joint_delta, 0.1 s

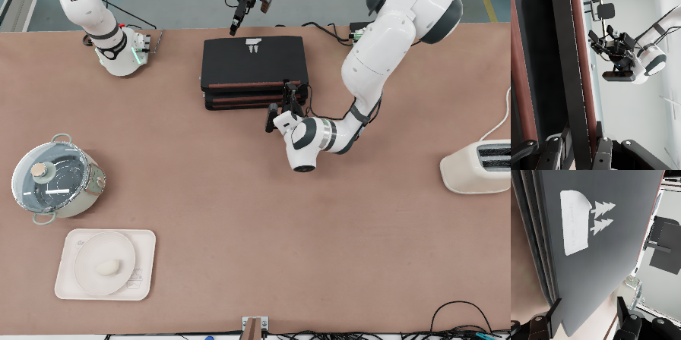R joints 109 43 10 -94 -36 77 51, -61 -70 117, 81 -42 -41, 49 11 86, 63. L joints -26 49 -13 -103 -38 81 71, 185 128 107, -98 -12 -13, -15 13 98, 30. Camera 854 30 1052, -34 -1 -94, 1 100 -2

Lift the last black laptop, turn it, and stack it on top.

R509517497510516500543501 L507498500499508510501470
